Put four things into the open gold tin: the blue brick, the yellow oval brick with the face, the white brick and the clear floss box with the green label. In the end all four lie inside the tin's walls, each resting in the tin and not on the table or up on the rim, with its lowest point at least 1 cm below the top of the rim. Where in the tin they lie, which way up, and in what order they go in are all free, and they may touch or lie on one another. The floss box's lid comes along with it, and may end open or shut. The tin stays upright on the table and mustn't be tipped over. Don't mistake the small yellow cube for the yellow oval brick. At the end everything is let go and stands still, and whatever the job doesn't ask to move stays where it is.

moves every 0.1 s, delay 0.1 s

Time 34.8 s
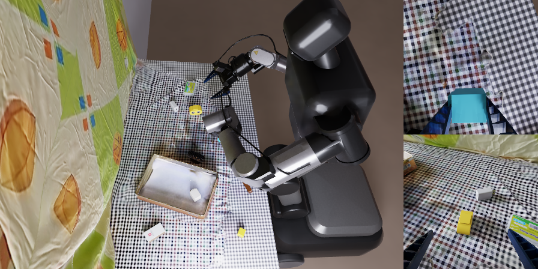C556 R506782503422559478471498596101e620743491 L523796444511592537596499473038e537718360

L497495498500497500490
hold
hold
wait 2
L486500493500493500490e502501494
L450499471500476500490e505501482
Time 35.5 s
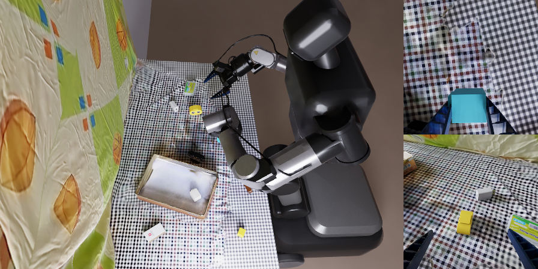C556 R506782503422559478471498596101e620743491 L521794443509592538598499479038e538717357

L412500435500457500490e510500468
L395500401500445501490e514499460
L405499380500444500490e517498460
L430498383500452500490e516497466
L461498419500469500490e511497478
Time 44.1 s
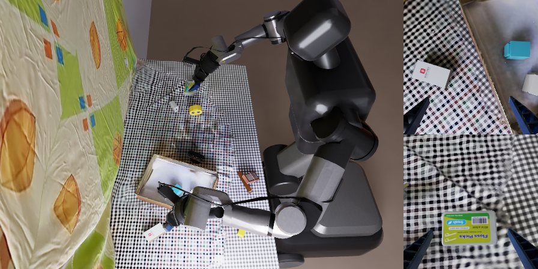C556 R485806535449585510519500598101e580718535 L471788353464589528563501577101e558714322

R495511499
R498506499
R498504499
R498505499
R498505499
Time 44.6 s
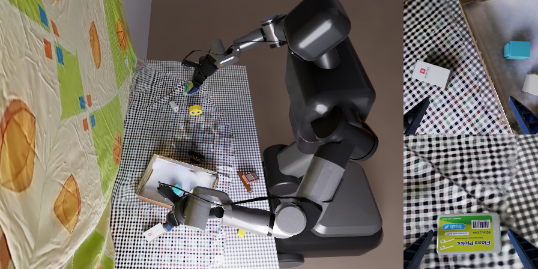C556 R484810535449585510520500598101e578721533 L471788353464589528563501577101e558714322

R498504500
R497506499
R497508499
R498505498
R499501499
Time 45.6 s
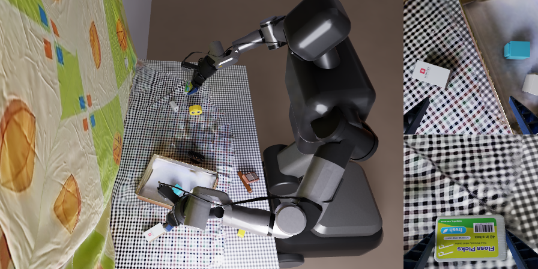C556 R483812535449585510518500598089e577721532 L471788353464589528563501577101e558714322

R499477492
R500471484500493500490
R501468476500486500490
R501468473500483501490
R502472473500483500490
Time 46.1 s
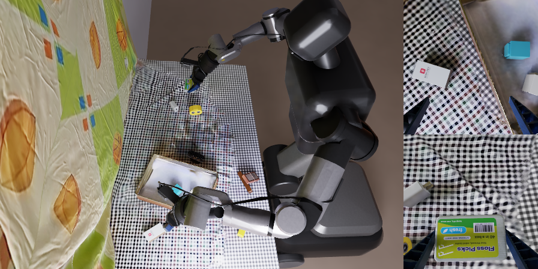C556 R483798526448585503505500600089e578715537 L471788353464589528563501577101e558714322

R501484485500490500490
R499494496
hold
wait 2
R501500484500496500490
R502500469500492500490
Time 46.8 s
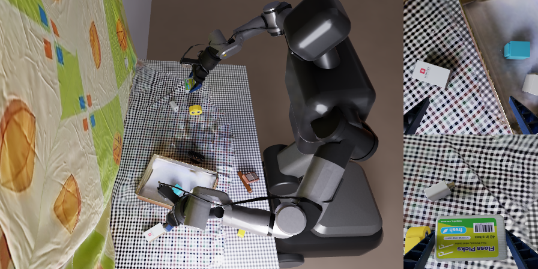C556 R484793520448585496493500600089e578710540 L471788353464589528563501577101e558714322

R502500469500492500490
R502500470500492501490
R502501466500490500490
R503501462499490500490
R501499473499493500490
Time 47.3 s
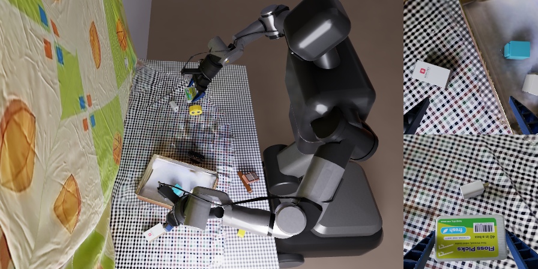C556 R485793504449585488477500597089e576713538 L471788353464589528563501577101e558714322

R502500474500493500490
R502500468500491500490
R503500461499490500490
R501500473500493500490
R501500473500493500490
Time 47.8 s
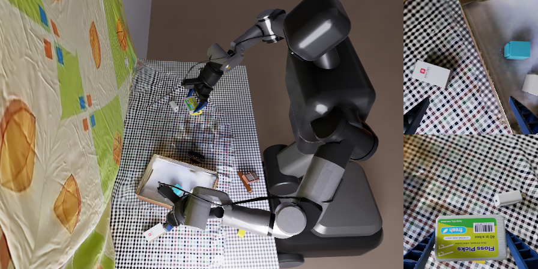C556 R486794488452585481463500593089e573716535 L471788353464589528563501577101e558714322

R502500467500491500490
R502499461500490501490
R501499473500493501490
R502499472499493500490
R502500468500491500490
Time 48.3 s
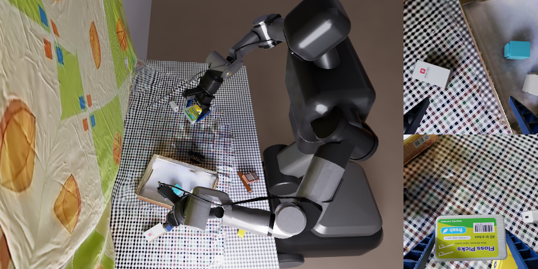C556 R487794473454585474450500587089e568720530 L471788353464589528563501577101e558714322

R502500462500490500490
R501500474500493500490
R501500474500493500490
R502501468500491500490
R503500461499490500490
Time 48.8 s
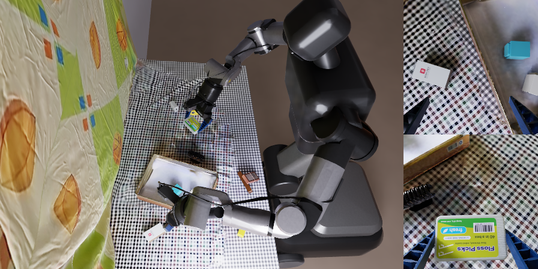C556 R488794458459585468438500578089e563723524 L471788353464589528563501577101e558714322

R502500474500493500490
R501500474500493500490
R502500468500491500490
R503499462500490500490
R501500473500493500490
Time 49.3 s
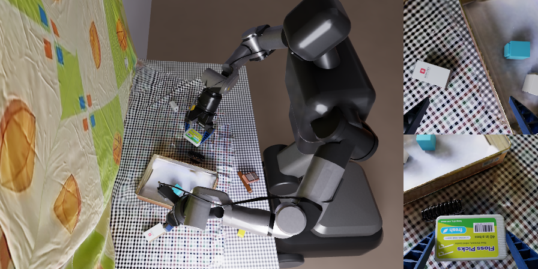C556 R489794441465585461426500567089e556725516 L471788353464589528563501577101e558714322

R501500473500493500490
R502500468500492500490
R503499462499490500490
R502500474500493500490
R501500474500494500490
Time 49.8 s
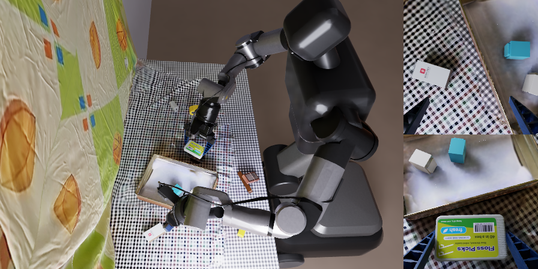C556 R490794426471585456417500555089e550727506 L471788353464589528563501577101e558714322

R502500468500491500490
R503499462500490500490
R501499473500493500490
R502502473500493500490
R501507469500492500490
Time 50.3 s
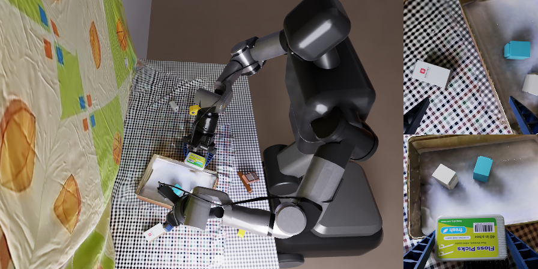C556 R491795411478585453410500543089e544727496 L471788353464589528563501577101e558714322

R503507463499490500490
R501504476500494500490
R501514484500494500490
R501527485500491500490
R502522491500495500490
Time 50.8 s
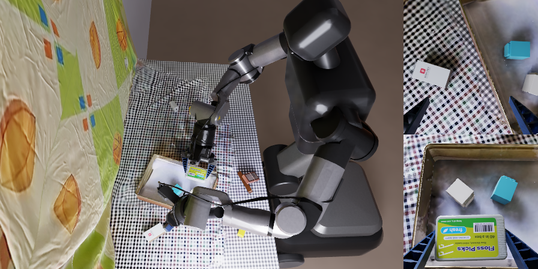C556 R492801398485585450404500528089e542726484 L471788353464589528563501577101e558714322

R500516496500498500490
R500519498500497500490
R501518499
R500513499
R501507499
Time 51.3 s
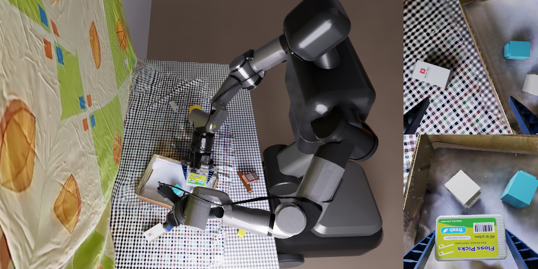C556 R492810396488585449403500523089e543728477 L471788353464589528563501577101e558714322

R501503499
R501500499500500500514
R501499499500500500513
R501490502500500500511e494493510
R501483506e492491517
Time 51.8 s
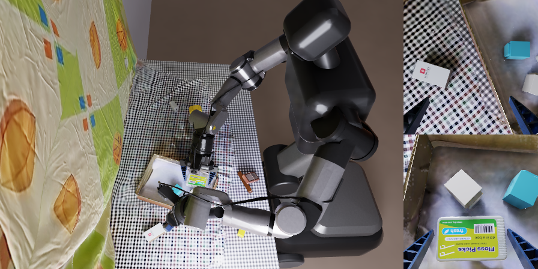C556 R492811396488585449403500524100e543728478 L471788353464589528563501577101e558714322

R499473515499505501500
R501469524499511501500
R502477531499512502460
R503484532498511502460
R503488535499512501474
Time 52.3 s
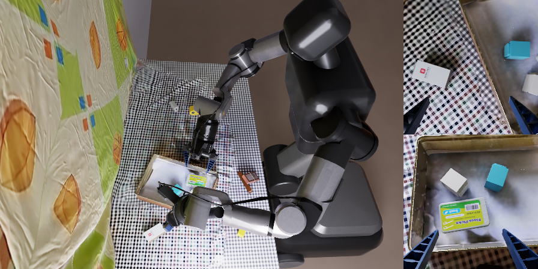C556 R492798407478584450408499538077e543726494 L471788353464589528563501577101e558714322

R502492522500507500493
R502496522499507501500
R500496530498511501500
R502498537499512501500
R501498523499507501500
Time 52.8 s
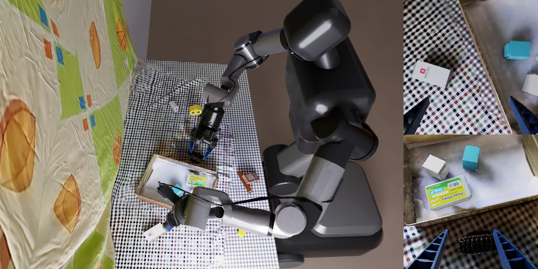C556 R493795422468583454416498555061e550726507 L471788353464589528563501577101e558714322

R502500524499507500500
R500499531499511501500
R500501537499512501500
R502501523499508500500
R501500524499508501500
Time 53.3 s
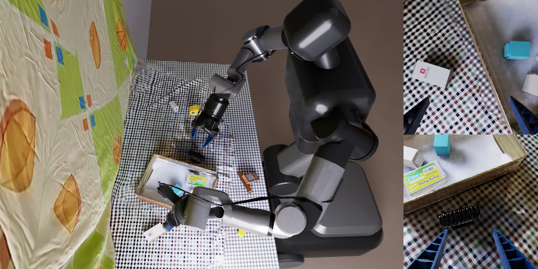C556 R494795437460582459427498568061e559727518 L471788353464589528563501577101e558714322

R501499531499510501500
R501501538499512501500
R501500523499508501500
R502500523499508500500
R500499531499511501500
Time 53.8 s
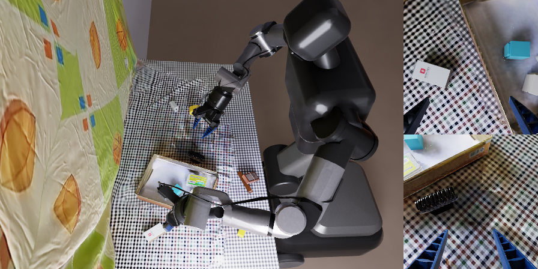C556 R494795451452580465439498579061e568726525 L471788353464589528563501577101e558714322

R500500538499512501500
R501500523499507500500
R501500524499508501500
R500499531499511502500
R502501538499512501500
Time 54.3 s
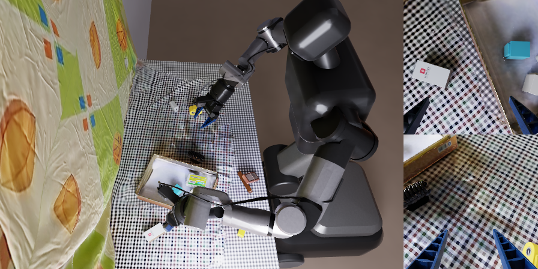C556 R494795466445579473454498589061e576724530 L471788353464589528563501577101e558714322

R501500523499508501500
R501500524500508501500
R500499530499510501500
R501500534499511501500
R501500525499508501500
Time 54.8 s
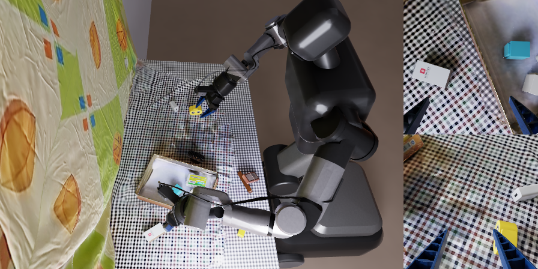C556 R495795481440578482470499595061e585722533 L471788353464589528563501577101e558714322

R501500519499506500500
R500499518499506500500
R499499517500506501500
R500500514500504501500
R500500510499503500500
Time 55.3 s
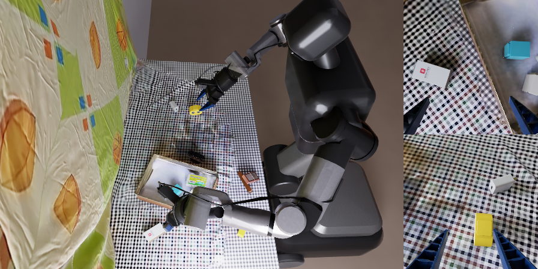C556 R495795490437577488480499598061e590721535 L471788353464589528563501577101e558714322

R500500509500503500500e507504497
R499499507500503501500e508506496
R501500506499503500500
R500500506
R499499506500502500500
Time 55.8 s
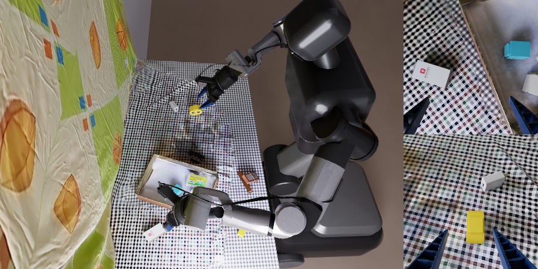C556 R495795494437577490485500599061e592722534 L471788353464589528563501577101e558714322

R499499506e505504497
R500499504e506505496
hold
hold
hold
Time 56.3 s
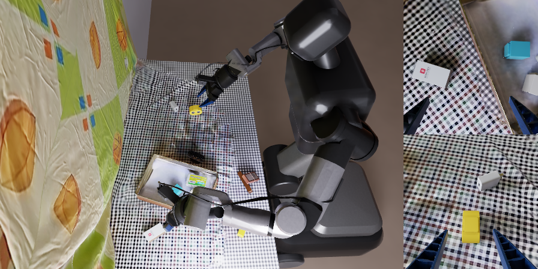C556 R495795496437577491486500599061e594723533 L471788353464589528563501577101e558714322

hold
R496510500500502501500
R493520499500503501500
R493521497499503500500
R493517497
R495511498
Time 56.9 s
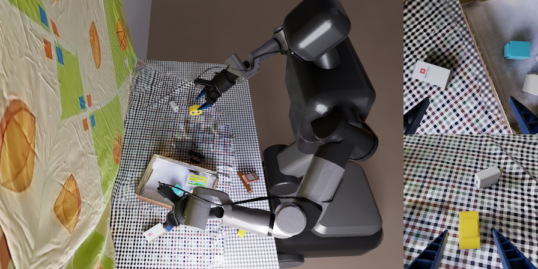C556 R493802496436576494490500599061e593728529 L471788353464589528563501577101e558714322

R497506499
R497504499e501507493
R498505498e502508492
R498505500
R498505500
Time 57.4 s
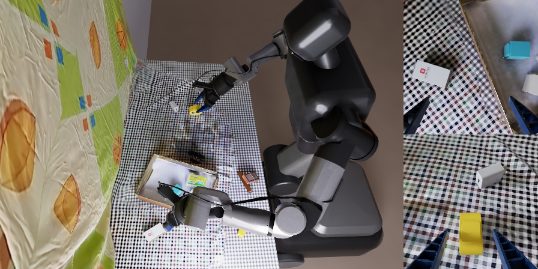C556 R492805496436576493490500599061e593731526 L471788353464589528563501577101e558714322

R496506499
R496509498
R496510499500500500483
R496510499500500500483e499509490
R497505499500499500491e500507492
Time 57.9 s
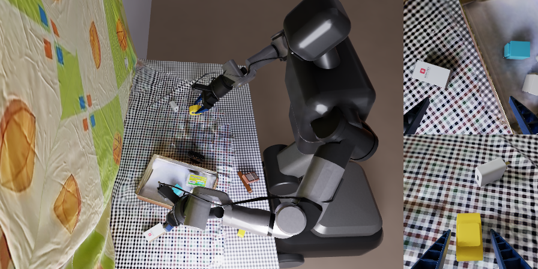C556 R490810496436576494490500600049e592733524 L471788353464589528563501577101e558714322

R498501499
R499498501500501500460
R500497500500500500460
R500492500500500501469
R500489500500500500469
